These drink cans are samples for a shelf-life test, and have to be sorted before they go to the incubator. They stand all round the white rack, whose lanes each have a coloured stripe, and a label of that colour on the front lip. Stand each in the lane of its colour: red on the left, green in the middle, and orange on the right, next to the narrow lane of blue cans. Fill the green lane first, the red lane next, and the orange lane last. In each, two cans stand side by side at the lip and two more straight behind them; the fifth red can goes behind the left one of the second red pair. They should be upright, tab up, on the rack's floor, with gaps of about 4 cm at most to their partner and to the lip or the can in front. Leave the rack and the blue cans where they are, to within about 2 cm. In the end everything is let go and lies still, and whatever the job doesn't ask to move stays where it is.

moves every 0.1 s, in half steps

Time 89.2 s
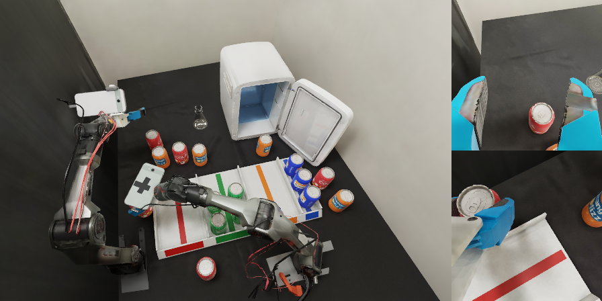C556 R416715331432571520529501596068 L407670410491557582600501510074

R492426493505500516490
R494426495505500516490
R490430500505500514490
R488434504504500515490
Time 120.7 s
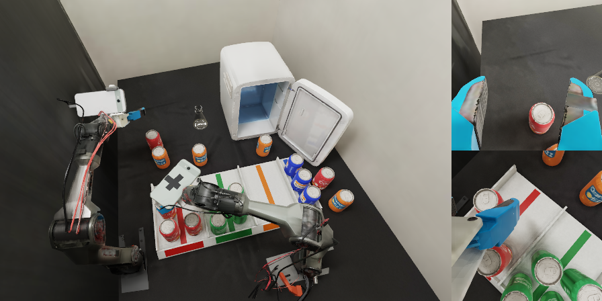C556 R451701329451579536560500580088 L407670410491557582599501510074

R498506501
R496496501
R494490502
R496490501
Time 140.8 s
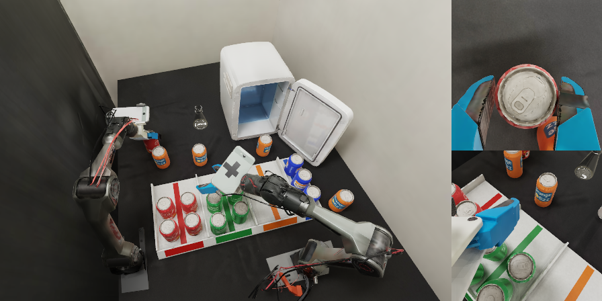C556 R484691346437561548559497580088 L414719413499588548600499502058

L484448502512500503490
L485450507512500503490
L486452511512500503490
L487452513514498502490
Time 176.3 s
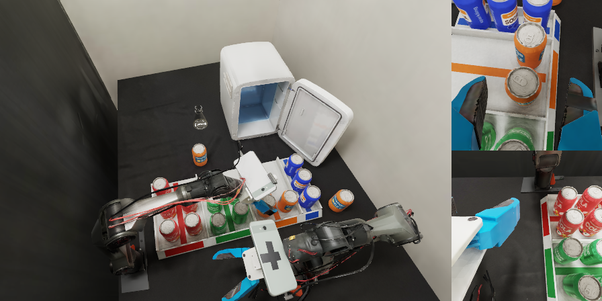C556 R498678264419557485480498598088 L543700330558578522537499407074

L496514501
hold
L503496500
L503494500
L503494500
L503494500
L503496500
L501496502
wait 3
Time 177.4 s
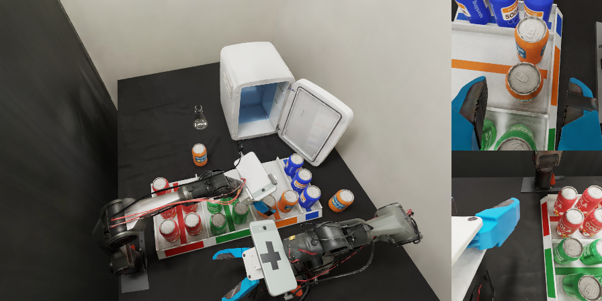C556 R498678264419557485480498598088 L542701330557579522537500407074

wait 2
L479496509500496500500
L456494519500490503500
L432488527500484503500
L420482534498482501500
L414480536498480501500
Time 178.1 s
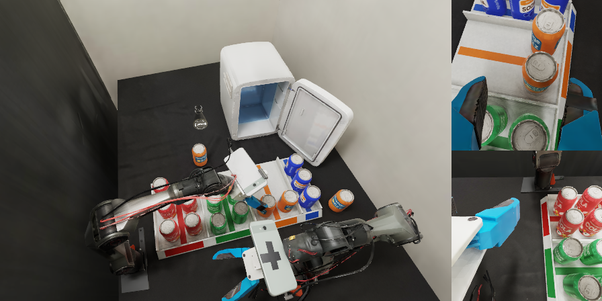C556 R498678264419557485480498598088 L533699335554580526544500410074

L436488525498486501500
L436490522498486501500
L428490525500484503500
L418486528500482503500
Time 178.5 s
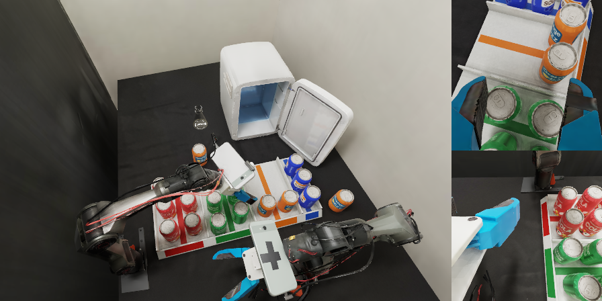C556 R498678264419557485480498598088 L523697340551580531552499415074

L437488523500486500500
R494506522499508496500 L442490520500486500500
R487512543501516492500 L440492521500486500500
R487516558503520490500 L433490521500484500500
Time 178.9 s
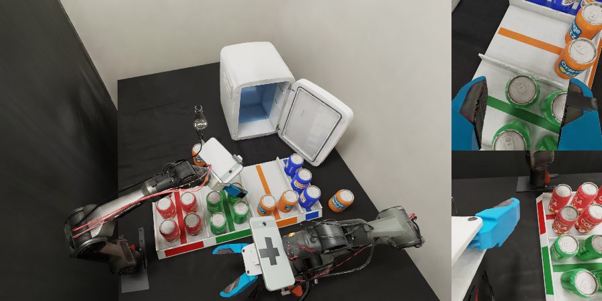C556 R497678268419558489486499599088 L513694344549580535559499419074

R485520562501522489500 L430488524500484500500
R485524565500522487500 L430488524500482500500
R485524565500520487500 L430490524500482500500
R485522562500520487500 L429492522500482500500
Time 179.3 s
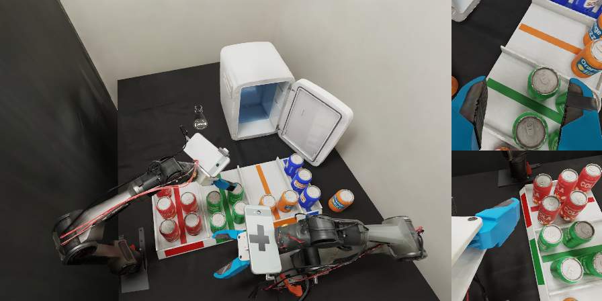C556 R495681279422562500499499600088 L503692349546579540567499426074

R487522561499518488500 L429492522500482500500
R488522563499518488500 L429490522501482502500
R486522564499518488500 L430490521501482502500
R487522561500518490500 L430490521500482500500
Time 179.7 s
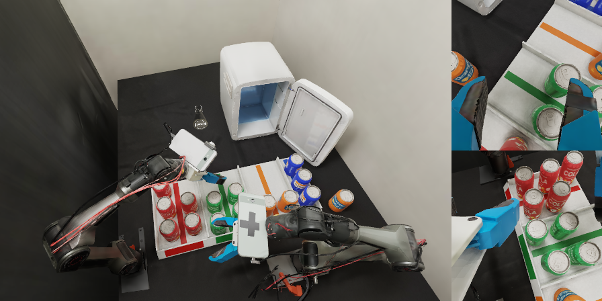C556 R492684290426567509511499599088 L492689354541579546574500433074

R486522564498518491500 L430490521502482499500
R487522565498518491500 L430492521502482499500
R486518567498518491500 L432490520502484499500
R486516564498516494500 L432492520502482499500
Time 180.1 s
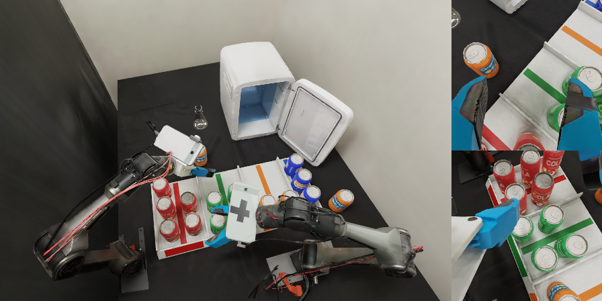C556 R490688302431571516522499598088 L481687359537578551582500442074

R486518564498516494500 L432492517503484500500
R487518565498516494500 L434492516503484500500
R485516565498516494500 L434490516503484500500
R484514568499516496500 L433490519504482499500
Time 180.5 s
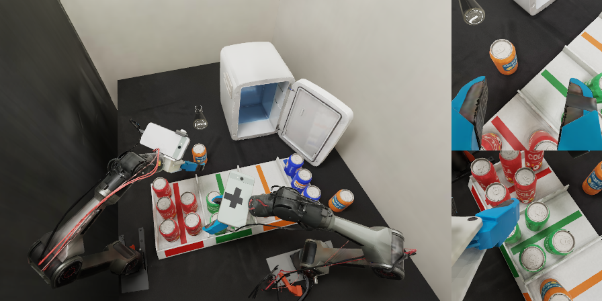C556 R489691312436574522531499595088 L470684363531576557588500452074

R484514568498516497500 L433492519504484499500
R484514568498514497500 L433492519504484499500
R484514568498514497500 L436488519507484499500
R484512568499514498500 L439486517506484498500
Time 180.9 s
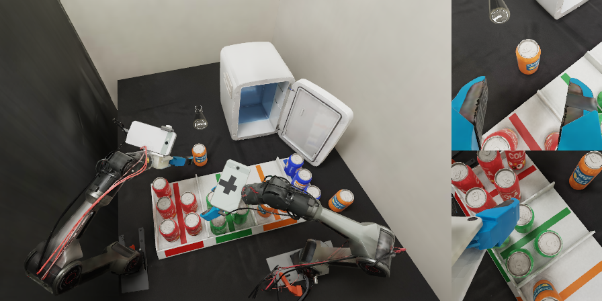C556 R487693324440576526540500592088 L458683367525575562592501462074

R484514568499514498500 L441486518508484497500
R485514569499514498500 L439484522508482497500
R487514568499514498500 L443484521508484497500
R487514568499514498500 L444482523510484497500
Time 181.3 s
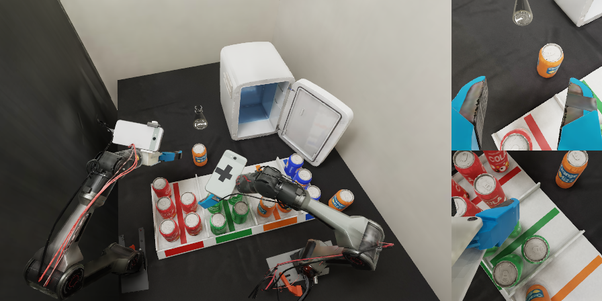C556 R485696335444577530547500588088 L447681371518573566596501473074

R488514570499514498500 L444480523510484497500
R488514570499514498500 L444480523512484496500
R490514571499514498500 L443480524512484496500
R490514571499514498500 L444480523513486497500
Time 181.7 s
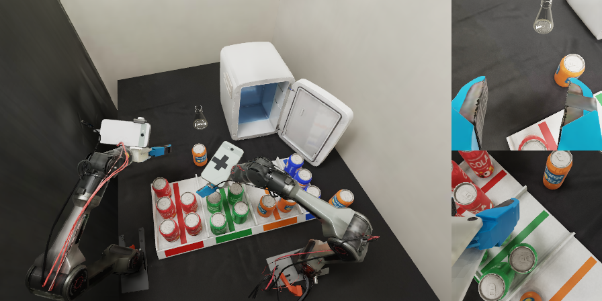C556 R484699346447578534554500584088 L436678375511570571599501484074

R491514573499514498500 L446480524512486499500
R492514572500514500500 L467484516509492498500
R494514573500514500500 L486488508506496498500
R494514573500512500500 L501492504
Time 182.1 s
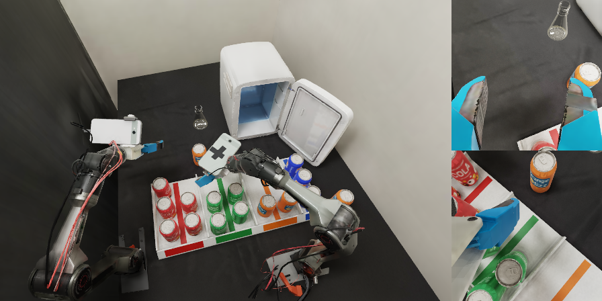C556 R482701357450579537560501580088 L430677377506568573599502490074

R494514573502512499500 L507492502
R494514573502512499500 L507492502
R492514572500514500500 L507492502
R496516579502514499500 L507494502
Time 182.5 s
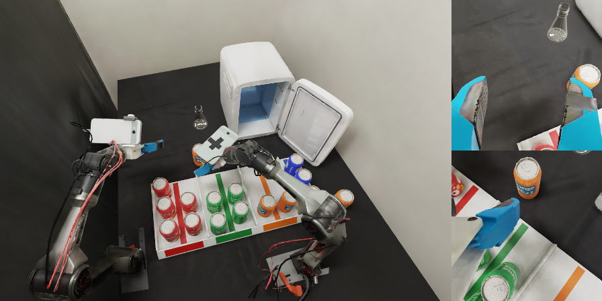C556 R481703368453579539565501576088 L430676378507567574599501490074

R497516578502514499500 L506498501
R500516571502512499500 L504500499
R501514560502510499500 L503502498
R501512547502508499500
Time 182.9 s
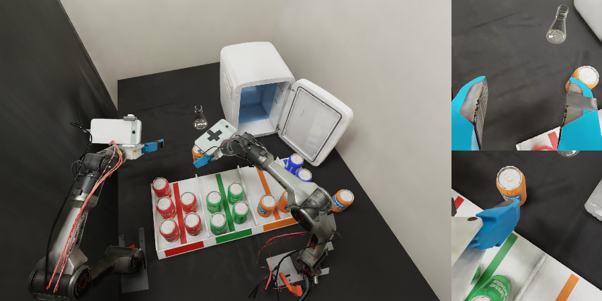C556 R480706379456579542570501572088 L430676378507566575599501490074

R501508540502508499500
R500508533500506500500
R502506529
R506508524500504497500
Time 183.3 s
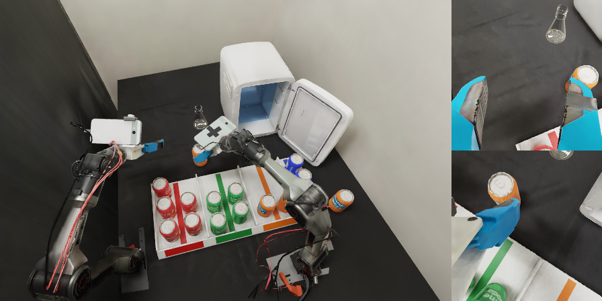C556 R479707384457579544572501569088 L430676378507566575599501489074

R505508519
R503508518499504498500
R505510519
R508508514
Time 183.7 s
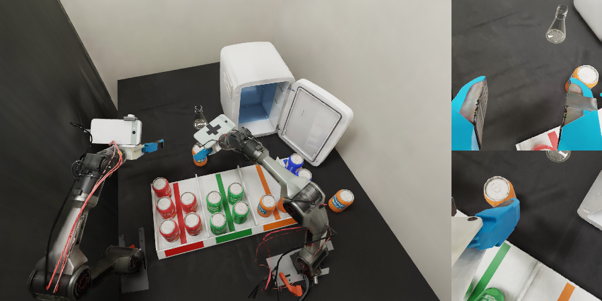C556 R479707387457578545573501569088 L430676378507566575599501489074

R508508507
R507506502
R506506501
R506504501
R506506501
R504504502
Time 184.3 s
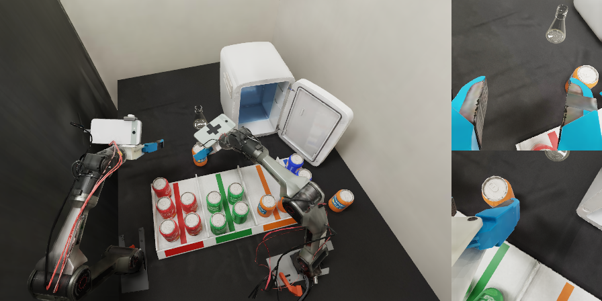C556 R479708387457579545573501568088 L430676378507566575599501489074

R504504502
hold
hold
hold
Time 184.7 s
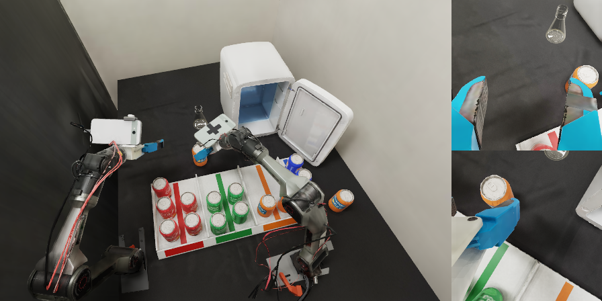C556 R479708387458579545573500568088 L430676378507566575599501489074

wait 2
R490514513503500500500
R480526526
R473540534
R467544536
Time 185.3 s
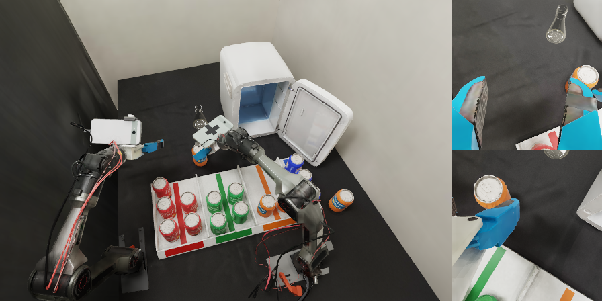C556 R478714391459580545573500568088 L430676378507566575599501489074

R466542534
R465538533
R466530529
R470526523
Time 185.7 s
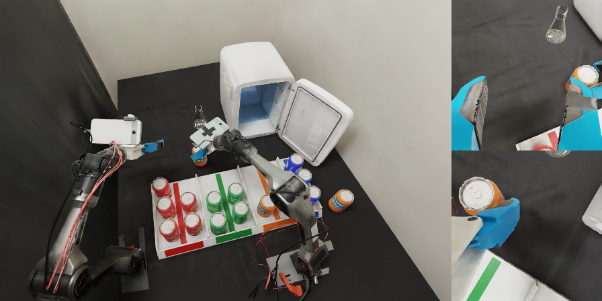C556 R474722395459580545574500568088 L430676378507566575599501489074

R473516518
R475510514
R477504510
R481500508
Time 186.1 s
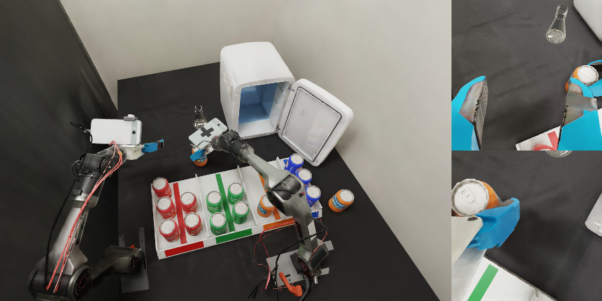C556 R473726398460580545574500567088 L430676378507566575599501489074

R482496503504498502460
R484494502504498502460
R488494501504498502467
R488494501504498502472
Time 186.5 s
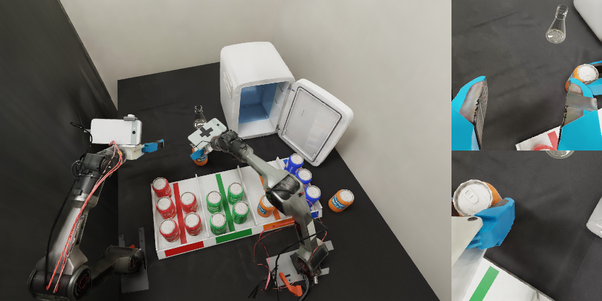C556 R472726398459580545574500567070 L430676378507566575599501489074

R488458504506500505472
R488420507510500510472
R497418502509502508490
R502420499510502510490
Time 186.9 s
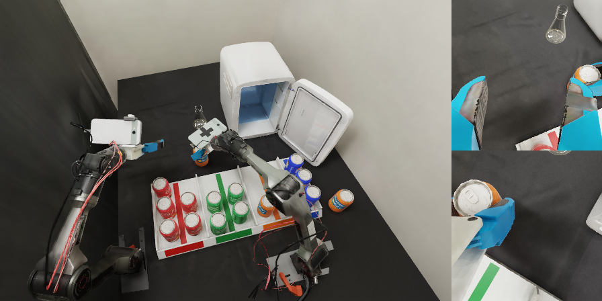C556 R473725396461581544574500567070 L430676378507566575599501489074

R503418500511502511490
R501420502511502511490
R501426507511502511490
R502430506510504510490
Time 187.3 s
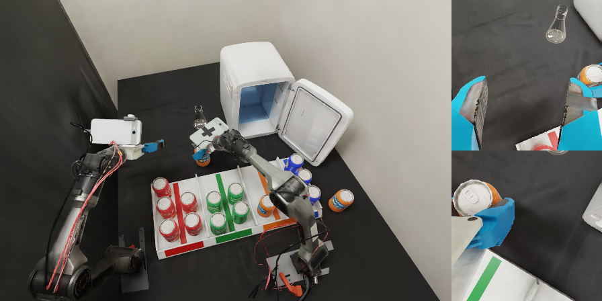C556 R475722395461581544575500567070 L430676378507566575599501489074

R505434506510504510490
R506434505510504510490
R501436507510502510490
R494438512510502510490
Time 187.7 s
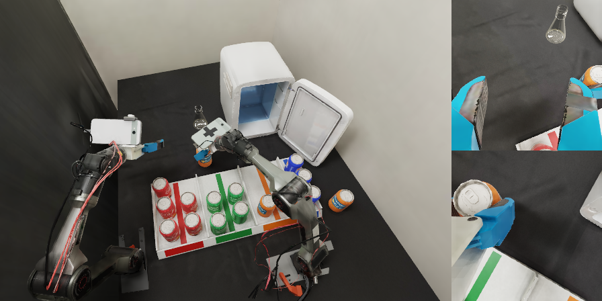C556 R477721393462581544575499566070 L430676378507566575599501489074

R491438515511502511490
R491440515511502511490
R491438515511500511490
R489438516511500511490
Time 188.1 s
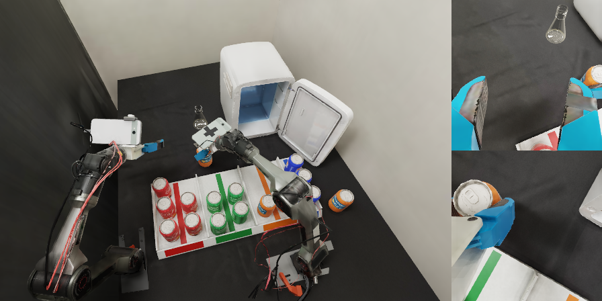C556 R478720394462581545576500565070 L430676378507566575599501489074

R488444514510500510490
R489460511509500508490
R491476507505500506490
R492490503
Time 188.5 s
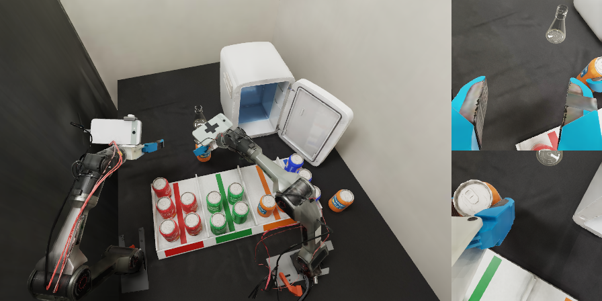C556 R477713396459577549576499565070 L430676378507566575599501489074

R496500498
R499504498
R499504498
hold
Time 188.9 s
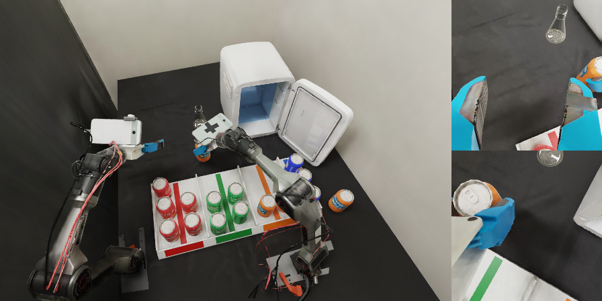C556 R476713396458577549576500565070 L430676378507566575599501489074

hold
hold
R527498486500504497490
R553494474499506496490
R551492478500506497490
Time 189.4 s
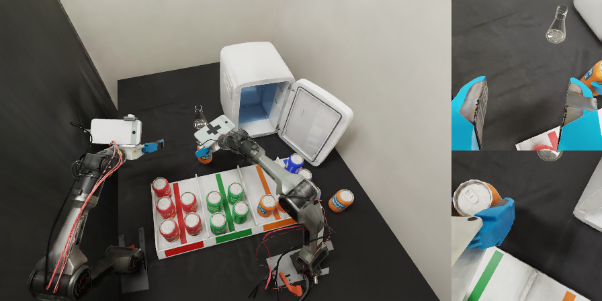C556 R480713392459578548577500564070 L430676378507566575599501489074

R561490478500510497490
R569488475502512499490
R563492474500510497490
R568492470500510497490
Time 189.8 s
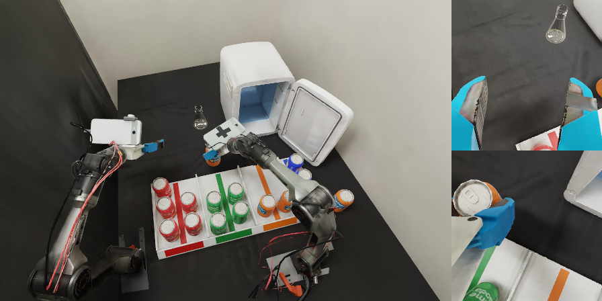C556 R489710388462578550580500560070 L430676378507566575599501489074

R571494468500512497490
R565496470500510497490
R570498469499512496490
R574498465500512497490
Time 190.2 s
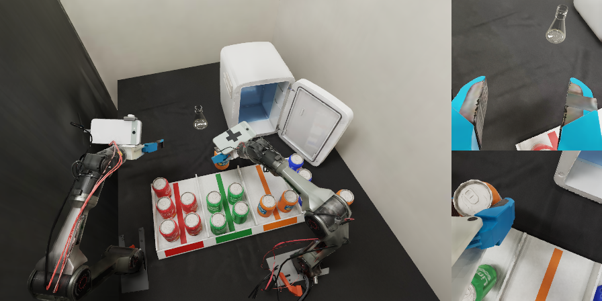C556 R500708382465578552583500556070 L430676378507566575599501489074

R567500469500512497490
R570504466499512496490
R573506464499512496490
R565508467499510496490
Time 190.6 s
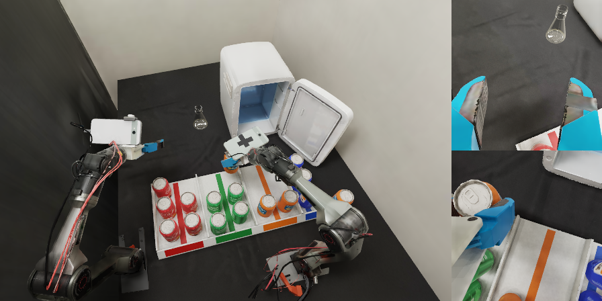C556 R510706376469578554586500550070 L430676378507566575599501489074

R570512463499512496490
R577516458498512497490
R569516462498512497490
R571520460499512496490
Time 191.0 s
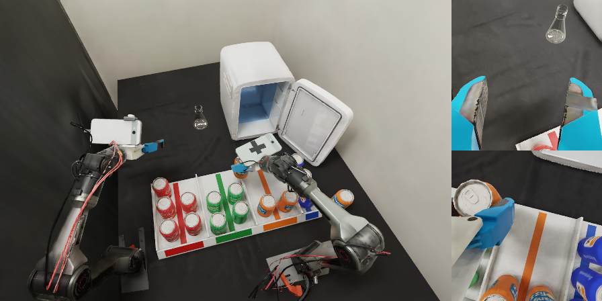C556 R520706370472578556589500545070 L430676378507566575599501489074

R570524456499512496490
R563526461499510496490
R563532461498512497490
R564538458498512497490
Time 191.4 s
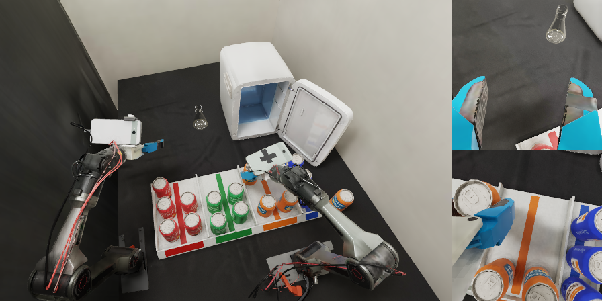C556 R530708363475578557592500539070 L430676378507566575599501489074

R557538463499510496490
R553552467499508496490
R548562470499508496490
R534566481498506497490
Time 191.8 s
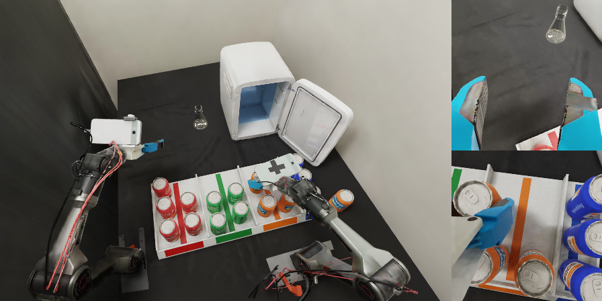C556 R537715356478578558594500535070 L430676378507566575599501489074

R521562491
R514554495496502495490
R511548494496500495490
R515546486492500493514
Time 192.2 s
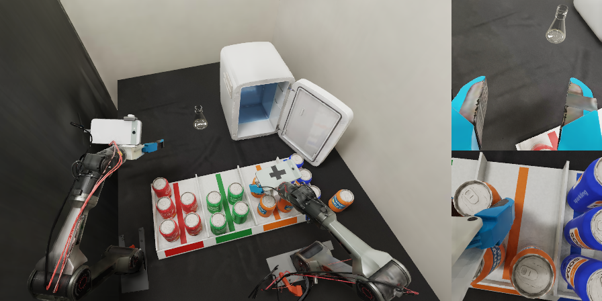C556 R539721355479579558594500534070 L430676378507566575599501489074

R520548480490500490511
R524538472487502490508
R531538458485502487500
R534522449485500487500
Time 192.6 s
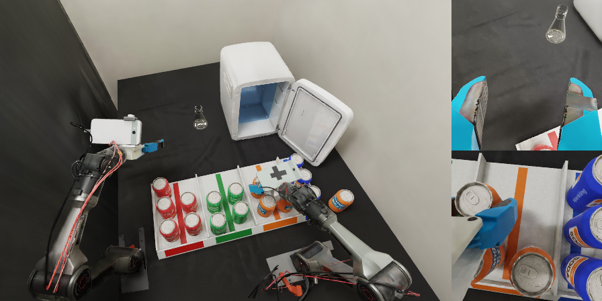C556 R540720355479578559595501533080 L430676378507566575599501489074

R533502444486500488500
R549480436485506491500
R565466427481514492500
R581478432477520493509
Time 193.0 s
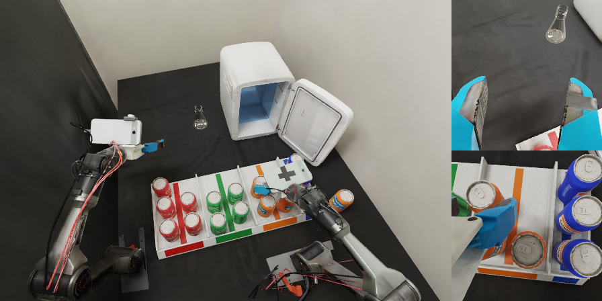C556 R545709349481578560596501529082 L430676378507566575599501489074

R591494442475526491509
R571518455477518490505
R573526456475520491500
R583528456477526493500
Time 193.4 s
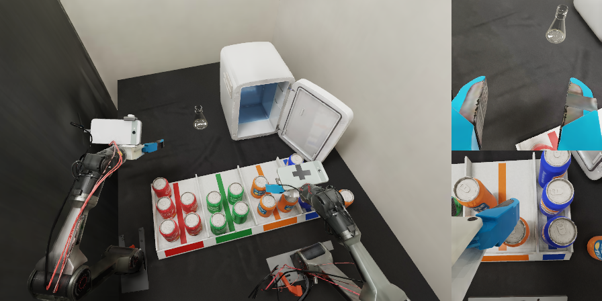C556 R557704346490580559599502515088 L430676378507566575599501489074

R565530460478520494500
R568532457478522494500
R577534456478528497500
R561536458479522496500
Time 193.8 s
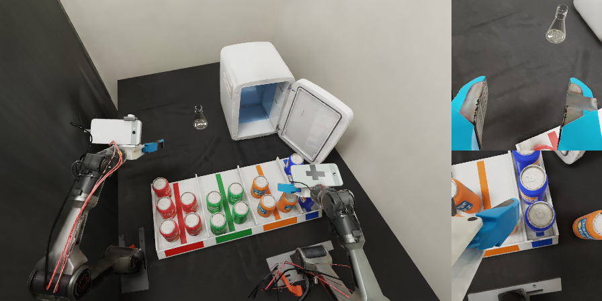C556 R568702344499582558600502500088 L430676378507566575599501489074

R561536455479524499500
R568536455480528500500
R557536459480522500500
R557536459480524500500
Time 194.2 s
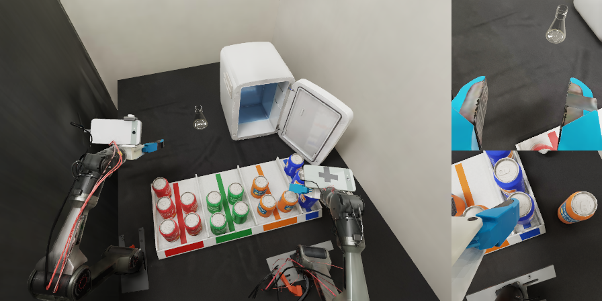C556 R579702342507582556599501485088 L430676378507566575599501489074

R563536457481528502500
R549536459482524503500
R551538458482524503500
R559538459484528505500
